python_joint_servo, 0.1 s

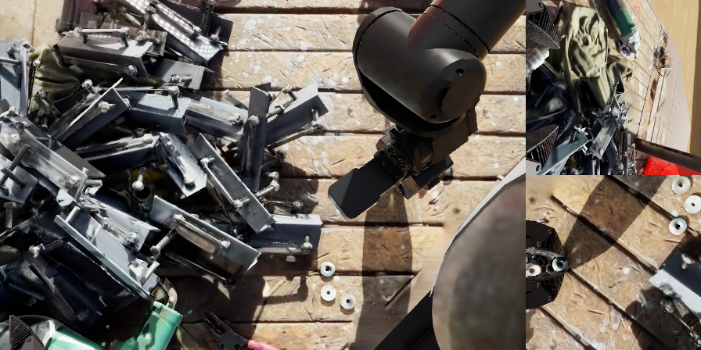R joints -52 -23 106 -104 -76 68 -32, 164 -70 13, 0 0 -100, 99 -14 0, 20. L joints 15 10 42 -110 -13 29 -68, 375 445 199, 74 -32 -59, -39 -92 2, 92. Camera 152 207 1018, 14 -14 -98, -70 -71 0
right.servo_j([-0.903, -0.405, 1.845, -1.808, -1.320, 1.190, -0.559])
right.gripper.move(0.020)
left.servo_j([0.267, 0.168, 0.725, -1.912, -0.235, 0.501, -1.191])
left.gripper.move(0.092)

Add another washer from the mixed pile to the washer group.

right.servo_j([-0.906, -0.414, 1.837, -1.826, -1.337, 1.201, -0.575])
right.gripper.move(0.009)
